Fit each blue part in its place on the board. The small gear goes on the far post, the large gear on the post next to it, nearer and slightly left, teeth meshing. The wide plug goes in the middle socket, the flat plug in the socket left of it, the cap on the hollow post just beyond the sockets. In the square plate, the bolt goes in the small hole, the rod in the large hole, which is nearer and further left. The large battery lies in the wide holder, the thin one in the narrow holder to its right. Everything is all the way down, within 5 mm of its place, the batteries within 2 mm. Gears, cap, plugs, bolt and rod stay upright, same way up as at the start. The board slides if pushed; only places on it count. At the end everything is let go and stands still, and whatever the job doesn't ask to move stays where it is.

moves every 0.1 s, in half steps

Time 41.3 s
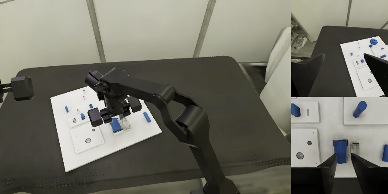C548 R472664365493598518591499541029 L398608355489565575599498516086

R570512542509500506500
R584516543511502506500
R591518538513502506500
R594520530513500504500
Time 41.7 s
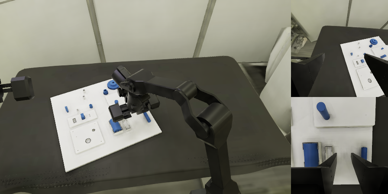C548 R489667373489596525592500540029 L398608355489565575599498516086

R585518523513500504500
R569516512512500502500
R542508505508500501500
R516504501
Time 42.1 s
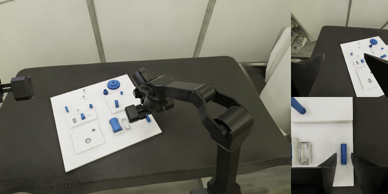C548 R500669375487594532592499540029 L398608355489565575599498516086

hold
hold
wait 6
R498504500
R500512500
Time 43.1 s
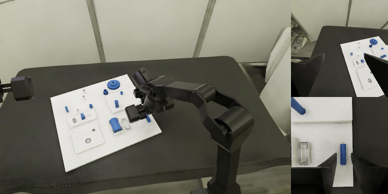C548 R500670375487594532591499540029 L398608355489565575599498516086

R500514500
R498516498
R500514498
R500512498
